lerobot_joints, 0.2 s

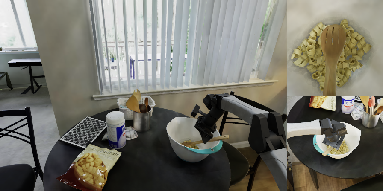R joints -3 143 138 -70 -18 -48, 515 -5 140, 26 30 -92, 74 -68 -2, 64. Camera -103 521 723, 88 -25 -41, -27 -96 0
{"j1.pos": -3.0, "j2.pos": 143.0, "j3.pos": 138.3, "j4.pos": -70.5, "j5.pos": -18.1, "j6.pos": -47.8, "grip.pos": 86}

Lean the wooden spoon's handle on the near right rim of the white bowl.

{"j1.pos": -5.5, "j2.pos": 133.0, "j3.pos": 136.9, "j4.pos": -76.5, "j5.pos": -18.6, "j6.pos": -50.4, "grip.pos": 100}
